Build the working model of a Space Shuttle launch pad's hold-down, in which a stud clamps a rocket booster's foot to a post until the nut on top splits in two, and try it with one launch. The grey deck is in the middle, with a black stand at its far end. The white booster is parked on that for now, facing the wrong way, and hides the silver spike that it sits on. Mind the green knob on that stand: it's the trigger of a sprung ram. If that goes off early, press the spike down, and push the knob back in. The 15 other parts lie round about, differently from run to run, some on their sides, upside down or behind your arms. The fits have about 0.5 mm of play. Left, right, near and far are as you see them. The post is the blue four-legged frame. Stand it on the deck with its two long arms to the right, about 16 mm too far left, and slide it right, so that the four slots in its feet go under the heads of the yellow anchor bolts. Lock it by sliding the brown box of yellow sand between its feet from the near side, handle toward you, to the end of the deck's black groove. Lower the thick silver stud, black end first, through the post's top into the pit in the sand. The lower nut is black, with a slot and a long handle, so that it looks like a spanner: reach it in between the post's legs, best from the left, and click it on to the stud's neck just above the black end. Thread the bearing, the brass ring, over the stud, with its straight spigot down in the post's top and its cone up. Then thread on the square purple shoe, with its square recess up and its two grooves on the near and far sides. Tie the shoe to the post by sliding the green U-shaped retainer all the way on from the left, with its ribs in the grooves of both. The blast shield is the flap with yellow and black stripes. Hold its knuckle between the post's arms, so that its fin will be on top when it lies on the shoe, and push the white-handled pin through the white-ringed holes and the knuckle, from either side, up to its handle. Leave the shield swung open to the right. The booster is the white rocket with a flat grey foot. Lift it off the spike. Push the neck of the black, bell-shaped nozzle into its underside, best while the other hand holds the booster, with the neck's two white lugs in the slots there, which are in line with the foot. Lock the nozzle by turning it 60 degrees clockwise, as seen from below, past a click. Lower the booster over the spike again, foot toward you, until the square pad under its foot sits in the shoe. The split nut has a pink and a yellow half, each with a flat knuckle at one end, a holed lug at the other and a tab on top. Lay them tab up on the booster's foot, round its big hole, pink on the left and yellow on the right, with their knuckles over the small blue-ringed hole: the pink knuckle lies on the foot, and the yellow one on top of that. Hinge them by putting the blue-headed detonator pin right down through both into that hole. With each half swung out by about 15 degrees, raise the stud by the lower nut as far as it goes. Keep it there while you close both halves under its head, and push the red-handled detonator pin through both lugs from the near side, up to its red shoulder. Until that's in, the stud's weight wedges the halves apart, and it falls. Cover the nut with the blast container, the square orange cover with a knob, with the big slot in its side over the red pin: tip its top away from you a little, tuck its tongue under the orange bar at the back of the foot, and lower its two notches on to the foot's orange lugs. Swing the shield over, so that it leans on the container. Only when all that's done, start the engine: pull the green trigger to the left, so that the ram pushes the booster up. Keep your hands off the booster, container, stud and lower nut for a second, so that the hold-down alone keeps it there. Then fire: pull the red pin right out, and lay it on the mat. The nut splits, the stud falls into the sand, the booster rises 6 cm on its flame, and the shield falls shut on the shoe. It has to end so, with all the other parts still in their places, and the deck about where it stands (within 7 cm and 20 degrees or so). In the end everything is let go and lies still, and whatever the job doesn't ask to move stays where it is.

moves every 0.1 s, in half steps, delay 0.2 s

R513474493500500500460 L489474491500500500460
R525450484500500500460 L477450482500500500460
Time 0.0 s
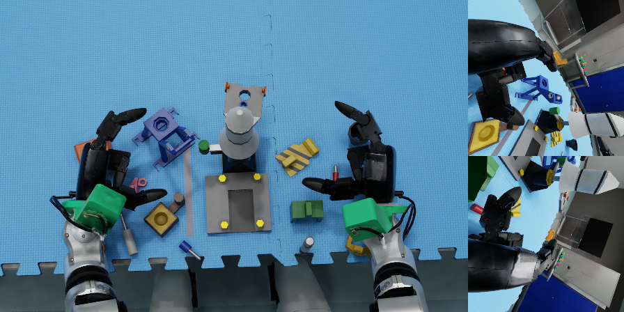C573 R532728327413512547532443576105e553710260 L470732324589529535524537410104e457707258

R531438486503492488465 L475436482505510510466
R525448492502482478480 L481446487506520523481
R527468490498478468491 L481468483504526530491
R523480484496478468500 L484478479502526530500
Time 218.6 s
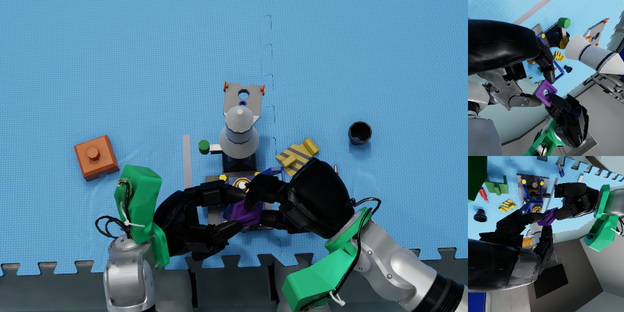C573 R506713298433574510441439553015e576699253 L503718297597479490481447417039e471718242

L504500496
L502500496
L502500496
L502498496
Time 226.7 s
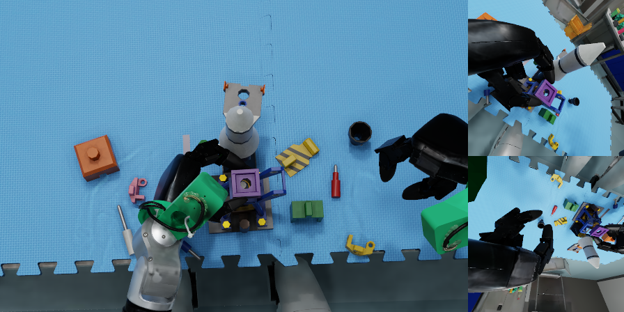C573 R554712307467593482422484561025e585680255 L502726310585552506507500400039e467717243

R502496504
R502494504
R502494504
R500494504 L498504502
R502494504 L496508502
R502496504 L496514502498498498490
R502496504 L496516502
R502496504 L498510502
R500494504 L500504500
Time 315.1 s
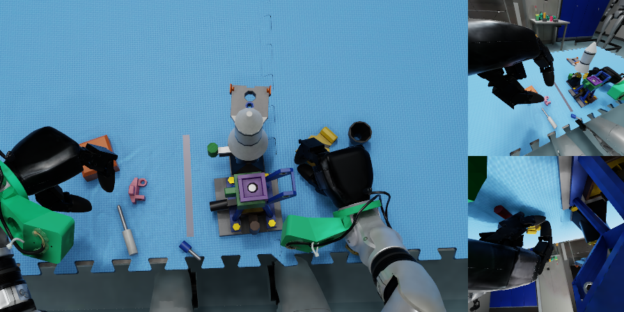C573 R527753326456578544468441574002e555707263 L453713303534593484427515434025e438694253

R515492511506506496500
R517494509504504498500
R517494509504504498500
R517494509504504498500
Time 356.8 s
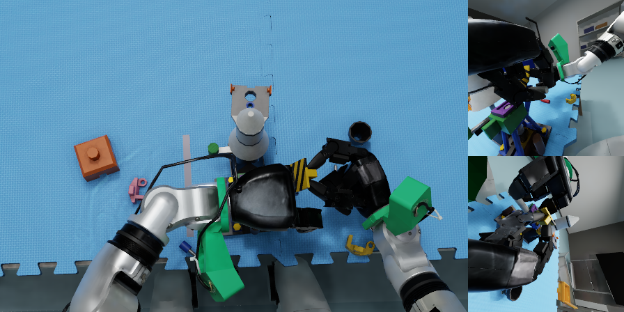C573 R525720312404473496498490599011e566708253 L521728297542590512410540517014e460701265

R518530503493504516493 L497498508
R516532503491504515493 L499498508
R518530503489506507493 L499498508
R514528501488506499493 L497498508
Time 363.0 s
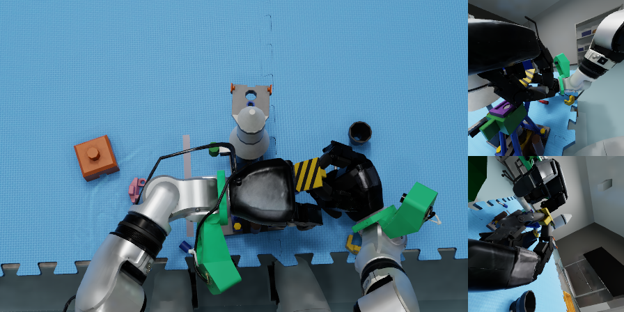C573 R527723313417444497500494600011e549708264 L522728298544589506411543518014e462699268

L495500520504490502491
L495498520504490502491
L497498520504490500491
L497498520504490500491
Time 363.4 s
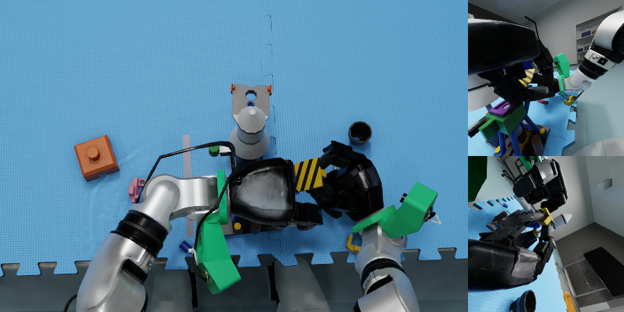C573 R528723313417444497500494600011e549708264 L522728298545589506412543518014e462699268

L495498520504490500491
L495498520504490500491
L495498520504490500491
L495498520504490500491
L495498520504490500491
L495498520504490500491
L495498516502492500491
L497498512502492500491
L497498510500492500491
L498498506500492500491
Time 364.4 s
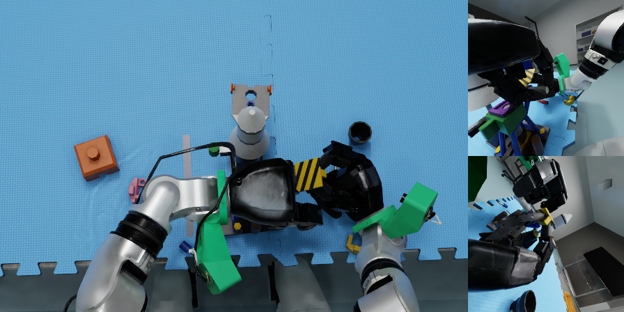C573 R528723313417444497500494600011e549709264 L522728298544589507411543518014e462699268

L498498502
L498498500498496498491
L500496502498496498491
L500498506498494498491
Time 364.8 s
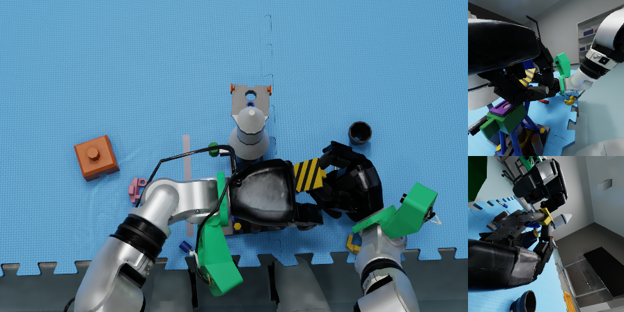C573 R527723313417444497500494600011e549709264 L522728298544590508411542516014e462700267

L499498508500494498491
L501498510500492498491
L499498510504496498491
L499500510508498499491
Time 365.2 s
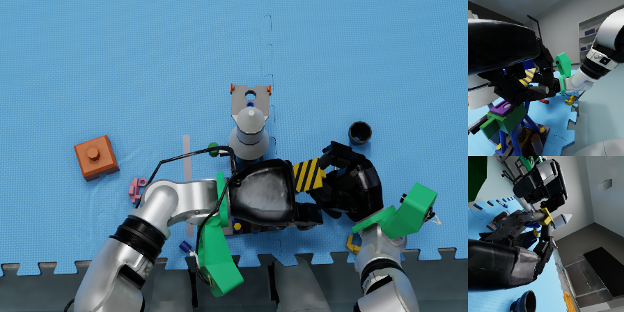C573 R527723313417444497500494600011e549709264 L522728298544590507411542515014e461700267

L497500508506502500491
L493500510504506500491
L493498510496506502491
L495496510492502499491
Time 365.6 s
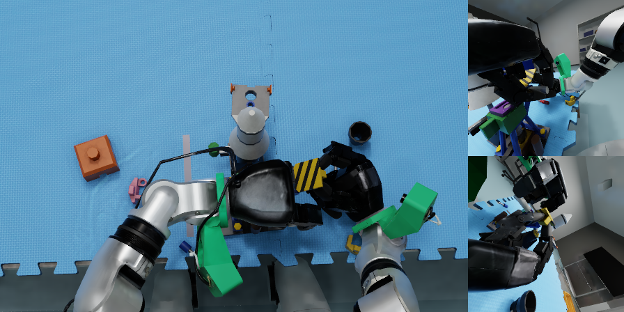C573 R527723313417444497500494600011e549709264 L522728298545589508411543517014e462700267

L497496508492494499491
L499494510492488499491
L501496510500486500491
L501498510504486500491
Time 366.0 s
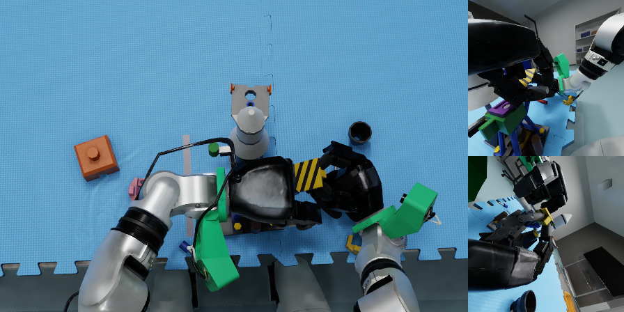C573 R527723313417444497500494600011e549709264 L522728298545589504412543518014e463698269

L499498512506492498491
L497498514506500498491
L497498514
L497498514
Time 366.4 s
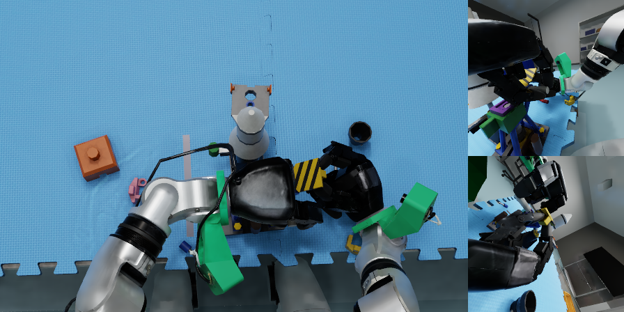C573 R528723313417444497500494600011e549709264 L522728298544590506411543515014e462699267

L497498512
L497498512
L497498512502494502491
L497498512502494502491
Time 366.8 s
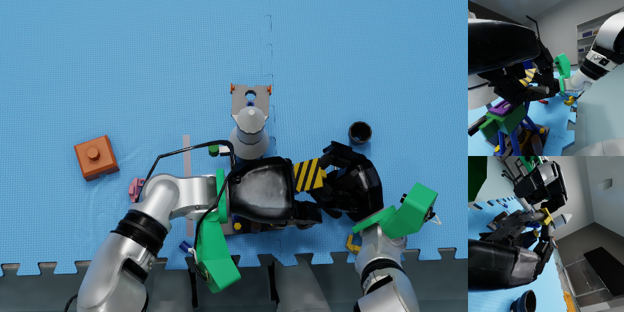C573 R528723313417444497500494600011e549709264 L522728298545589505412544517014e463698268

L497498512
L497498512
L497498512
L497498512
L497498512
L497498512
L497498512
R500500500500500500526 L497498510
R500498500500500500526 L498498506
R500500500500500500517 L498498506
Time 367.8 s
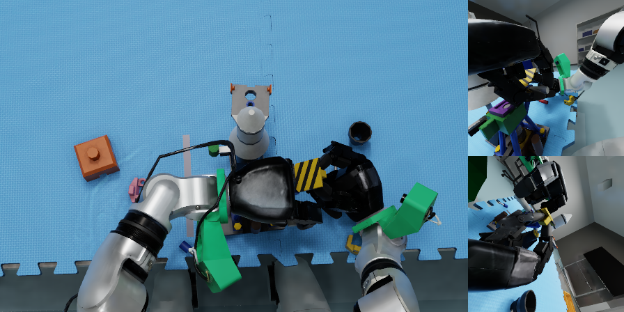C573 R528723313417444497500494600011e549709264 L522728298544589505411543517014e463698268

R500498502500502500513 L498498504
R500498504500502500509 L498498504
R500496504500502500507 L498498504
R512504505500502500506 L498498504
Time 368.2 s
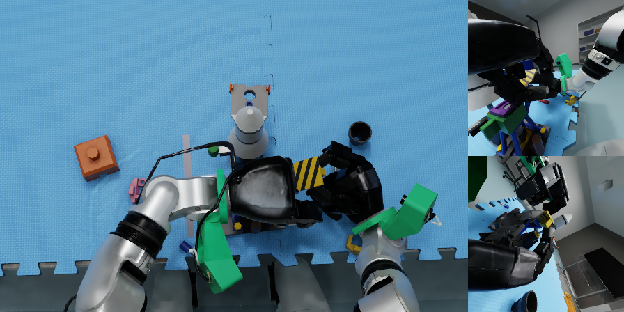C573 R527724312417444496499494600024e549709263 L522728299544590507411543516014e462699268

R518504503496504498506 L498498504
R514504503496504498505 L498498504
R508500505498504500505 L498500504
R506498504500504500505 L500500504
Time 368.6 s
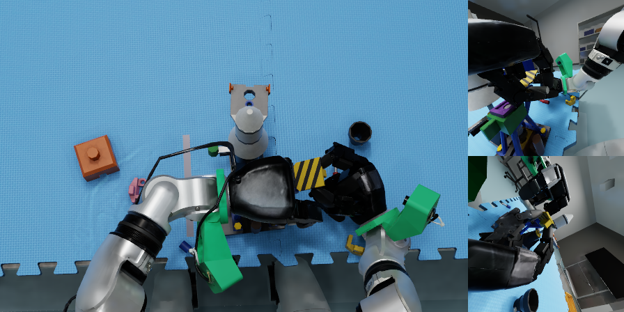C573 R529724312416446496499495600025e549709263 L522728299544590507411542516014e462699268

R504498504500504500505 L498500504
R504498506500504500505
R504498506500504500505
R504496506500504500505
R504496506500504500505
R504498506500504500505
R504496506500504502505
R504496506
R504498506
R504498504
R504498504 L500500504498500500491
R504496506 L499500508496500500491
R504496506 L499500508492500499491
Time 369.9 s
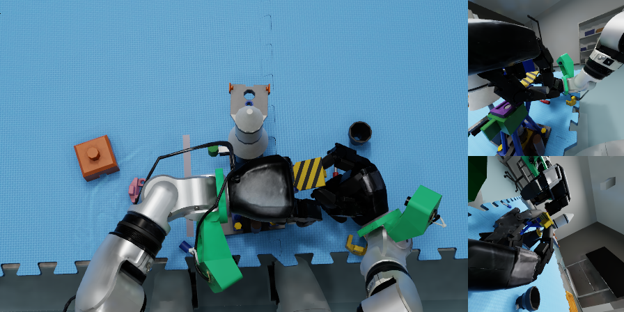C573 R529725312416446497499496600026e550709263 L521728299544589507411543515014e462699268

R502496506 L500500504492502499491
R502496504
R502496504
R502496504
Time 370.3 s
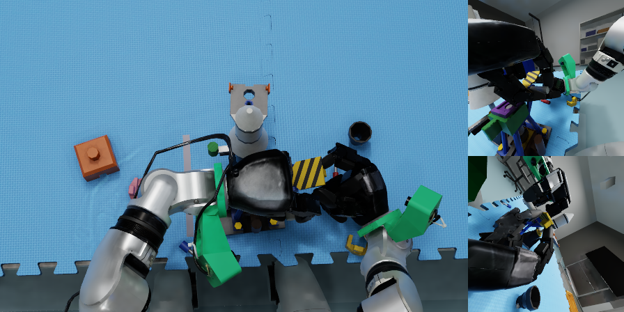C573 R529725312416446497499496600026e550709263 L521728300545589504411544514014e463697269

R502496504
R502496504
R502498504
R502498504
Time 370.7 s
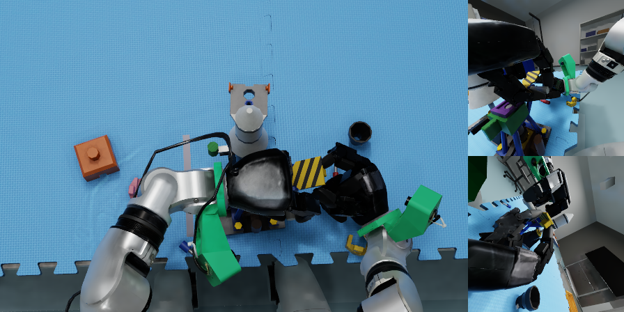C573 R529725312416446497499495600026e550709263 L521728300545589503411544513014e464697269

R502498504
R502498504
R502498504
R502498504
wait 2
L500502500500500500528
L500502500500500500528
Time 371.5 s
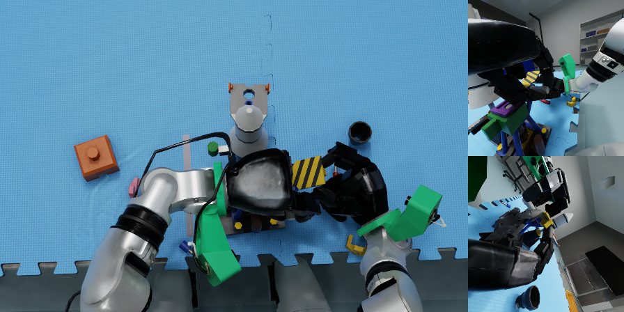C573 R529725312416446498500496600026e550709263 L521728300545589503411545513014e464697269

L500502500500500502520
L507498481498510498514
L507498481498512500511
L507498481498510498509
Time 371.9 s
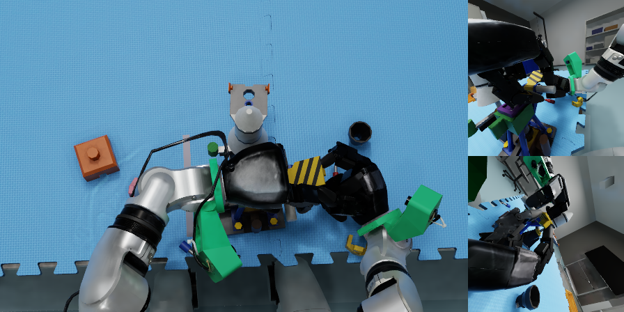C573 R529725312416445498500496600027e550709263 L520728303544589507410544509026e463697269

L507500481496510500507
L507500481496510498507
L507500481496510498506
L507500482498510498506
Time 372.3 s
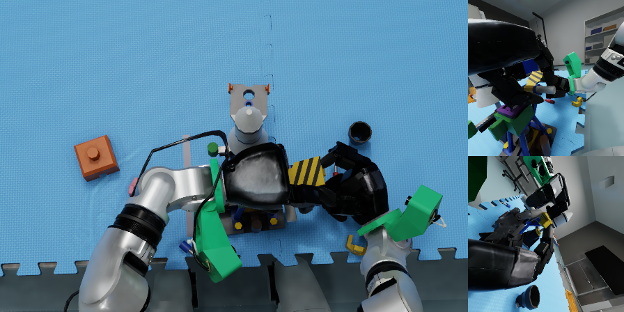C573 R529725312416445498500496600027e550709263 L520728303544590507410543510029e463697269

L507500481498510500506
L507502481498510500506
L507502481498510500506
L507500482496510500506
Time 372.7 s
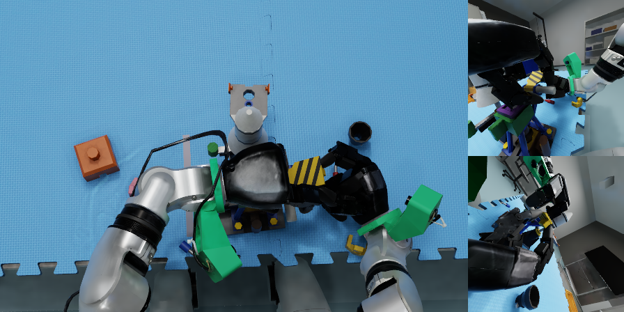C573 R529725312416445498500496600027e550709263 L520728303544589507411544509030e463697269

L507500481496510500506
L507502481498510500506
L507500481498510498505
L507500482498510498505
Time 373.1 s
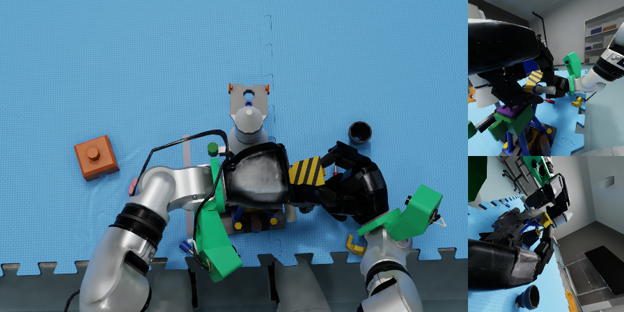C573 R529724312416445498500496600027e550709263 L520728303544590506410543510030e464697270

L507500481498510498506
L505502480498510500505
L507502481498510500505
L507502481496510500505
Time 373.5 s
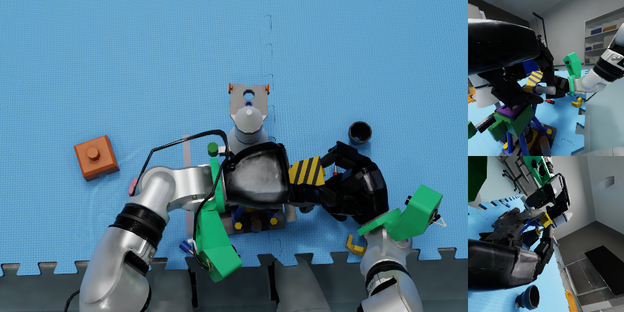C573 R529724312416445498500496600027e550709263 L520728303544589507411544510030e464697270

R512496501 L501490480496510500505
R522494504 L500480478496510500505
R524492504 L500472476498510498505
R520494503 L504472474498510494505
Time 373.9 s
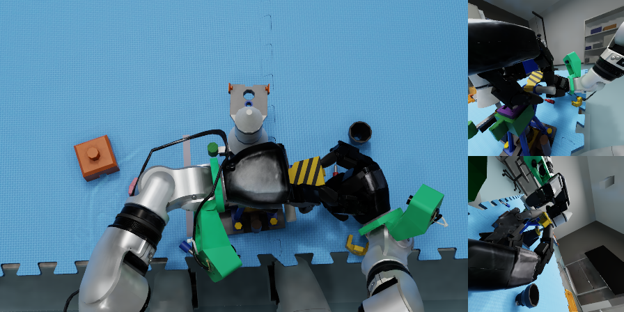C573 R531724313416446498501495600027e550709263 L519727303543590506410542509031e463697269

R518494503 L508472475498512494505
R516496503 L508476477496512494505
R516496503 L508478477496512494505
R516498503 L506478476498512494505
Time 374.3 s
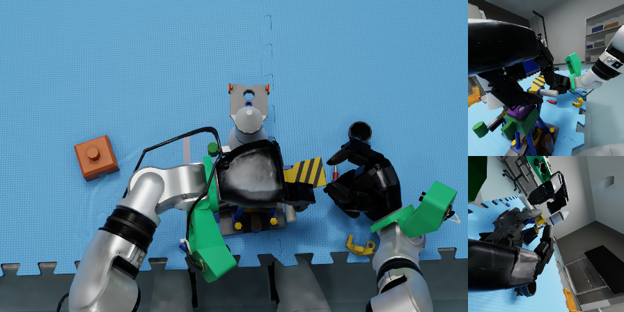C573 R534723314416446498501495600027e553708263 L518724303542590507409542509031e460697268

R514498503 L508480477498512494505
R508500501 L510486477498512496505
L512492479498510496505
L509494481498510496505
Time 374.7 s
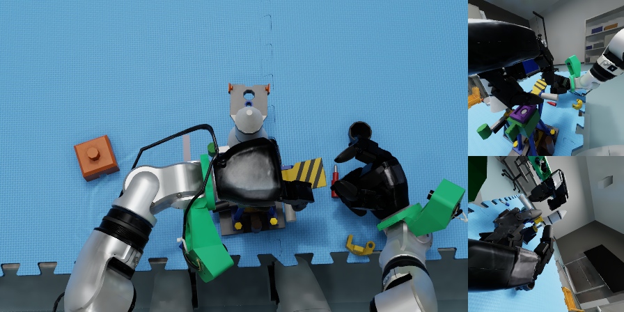C573 R537722314416445499501496600027e554707264 L517721303543590506410542509031e459697268

L510496479498510496505
L510496479498512496505
L510494479498512494505
L509494481498512494505
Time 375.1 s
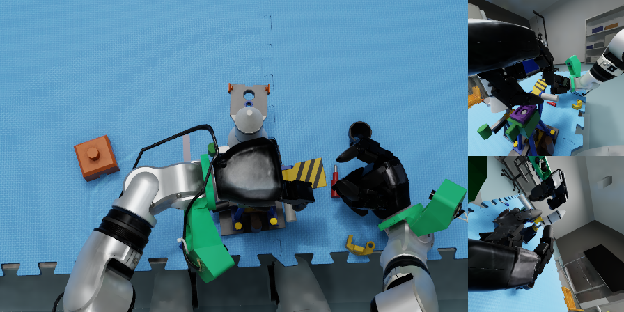C573 R537722314417445499501496600027e554707264 L517721302542590506410542508031e459697268

L511494481500512494505
L511496481500512496500
L512496479500512496500
L510496479500512498500
